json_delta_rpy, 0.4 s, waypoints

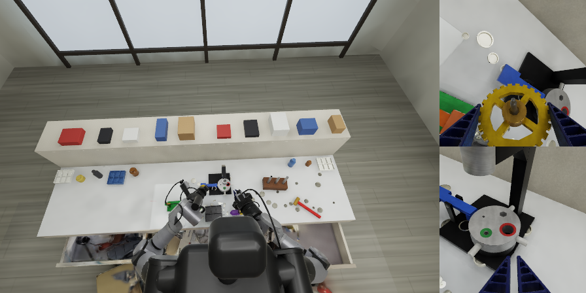R 407 -89 85, 81 41 -42, 50 -85 13, 9. L 410 115 132, 63 -10 -77, 45 -76 47, 76. Camera 31 19 1317, 49 -2 -87, -5 -100 0

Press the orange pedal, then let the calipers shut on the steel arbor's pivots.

{"right": {"position": {"x": -17.3, "y": 93.8, "z": -0.7}, "rotation": {"roll": -3.5, "pitch": 8.2, "yaw": 10.1}}, "left": {"position": {"x": -4.5, "y": 40.5, "z": 4.8}, "rotation": {"roll": -7.5, "pitch": 9.4, "yaw": 11.4}, "grip": 0.33}}
